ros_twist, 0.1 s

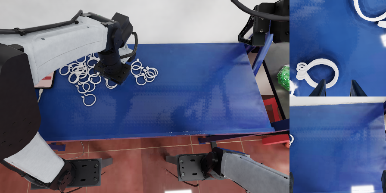R 271 -277 304, 45 0 -89, -2 -100 -1, 98. L 310 75 40, -1 0 -100, -52 -86 0, 29. Camera 51 -1 556, 34 -5 -94, -4 -100 3

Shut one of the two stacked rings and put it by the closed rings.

right_twist: {linear: {x: 0.000, y: 0.000, z: 0.000}, angular: {x: 0.00, y: 0.00, z: 0.00}}
right_gripper: {position: 0.098}
left_twist: {linear: {x: 0.001, y: -0.001, z: -0.031}, angular: {x: 0.00, y: 0.00, z: 0.00}}
left_gripper: {position: 0.028}
